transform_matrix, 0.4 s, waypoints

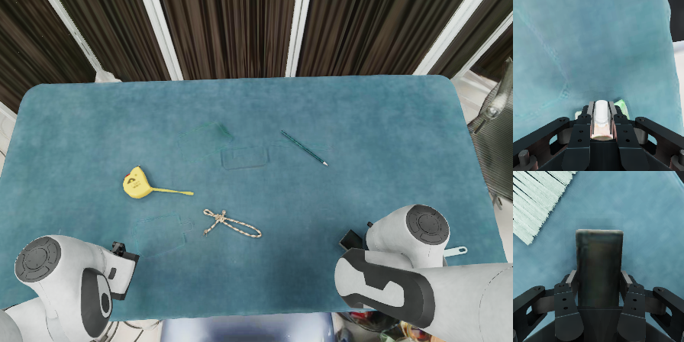R 384 -232 28, 0 1 -100, -75 66 0, 46. L 317 373 42, 1 0 -100, -98 20 -1, 15. Camera 267 44 878, 36 0 -93, 2 -100 0
right matrix: -0.665 -0.747 0.001 0.384 -0.747 0.665 0.009 -0.232 -0.008 0.005 -1.000 0.028; gripper: 0.046
left matrix: -0.203 -0.979 0.006 0.317 -0.979 0.203 -0.002 0.373 0.000 -0.007 -1.000 0.042; gripper: 0.015

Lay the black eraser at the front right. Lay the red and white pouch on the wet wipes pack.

right matrix: -0.656 -0.755 -0.007 0.382 -0.755 0.656 0.011 -0.229 -0.004 0.012 -1.000 0.023; gripper: 0.074
left matrix: -0.214 -0.977 0.005 0.316 -0.977 0.214 0.000 0.376 -0.001 -0.005 -1.000 0.041; gripper: 0.044
